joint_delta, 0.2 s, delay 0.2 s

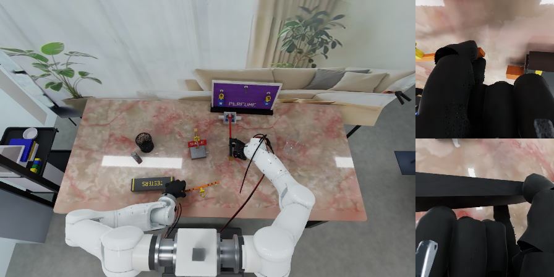R joints -40 -55 20 -63 113 35 -36, 571 -148 66, 80 58 -15, 19 -1 98, 25, tips 1 -136 190, 10 -163 184, -26 -133 97, -14 -131 88, 7 -125 77. L joints 59 -35 3 -117 -3 46 36, 309 93 37, 0 -49 -87, 94 31 -17, 7, tips -32 141 188, -29 142 179, -41 124 94, -31 125 85, -12 122 85. Camera -35 -34 1326, 45 1 -89, 2 -100 0

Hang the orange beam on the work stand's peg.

R493506502487505491496475t499500500i500499500 L481511496488479494470493t500500500i500500500
